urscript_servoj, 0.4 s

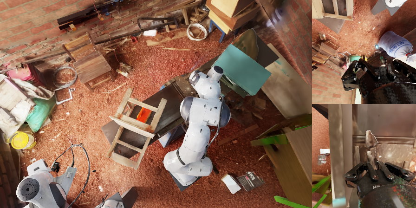R joints -41 31 -12 -118 18 137 19, 345 -704 59, -1 20 -98, 100 4 0, 24. L joints 11 -54 -9 -154 2 113 -40, 326 321 408, 19 18 -97, -68 73 0, 62. Camera 106 -148 1389, 25 -16 -95, -54 -84 0
servoj([-0.7114, 0.5371, -0.2116, -2.0508, 0.3210, 2.3875, 0.3308]) # right
rq_move(186) # right
servoj([0.2003, -0.9477, -0.1577, -2.6964, 0.0338, 1.9741, -0.7020]) # left
rq_move(76) # left

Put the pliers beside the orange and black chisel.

servoj([-0.7321, 0.6316, -0.2052, -2.0115, 0.3798, 2.4293, 0.3398]) # right
rq_move(244) # right
